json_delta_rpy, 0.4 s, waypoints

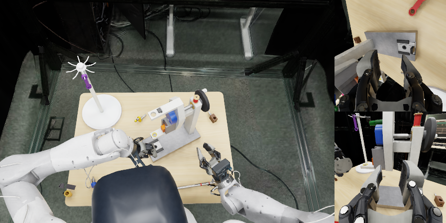R 351 -209 261, 79 54 29, 56 -83 0, 31. L 346 -4 189, 9 -53 -84, -26 80 -54, 37. Camera 17 -44 1255, 44 -3 -90, -1 -100 2

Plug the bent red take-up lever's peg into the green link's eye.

{"right": {"position": {"x": 0.1, "y": 0.0, "z": 0.0}}, "left": {"position": {"x": -44.8, "y": -14.2, "z": -72.8}, "rotation": {"roll": 17.5, "pitch": -8.2, "yaw": -22.0}}}
